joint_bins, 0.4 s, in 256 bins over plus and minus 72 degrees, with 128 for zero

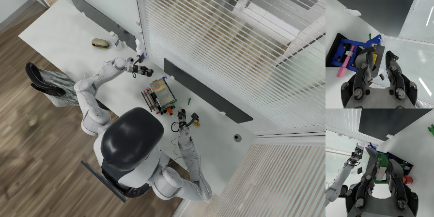R joints -65 -36 33 -116 20 7 -8, 419 -54 192, 71 67 -23, 14 -45 -88, 23. L joints 56 -30 -51 -72 -55 -7 -52, 504 309 212, 54 -78 -31, 19 -24 95, 24. Camera 139 -96 1312, 17 13 -98, 63 -77 1

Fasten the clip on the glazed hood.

115 108 142 133 170 134 103 51 128 128 128 128 128 128 128 50
